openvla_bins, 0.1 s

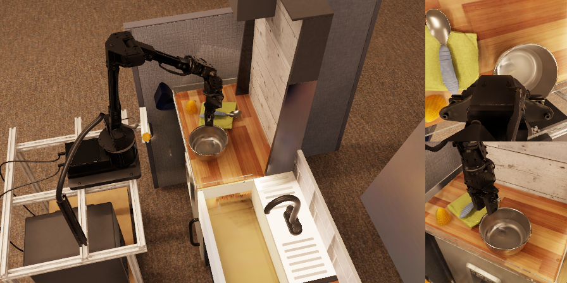R -10 -66 1308, -1 79 62, -1 62 -79, 28. Camera 1038, 0 -64 -77

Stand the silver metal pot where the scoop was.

128 133 132 128 128 128 145
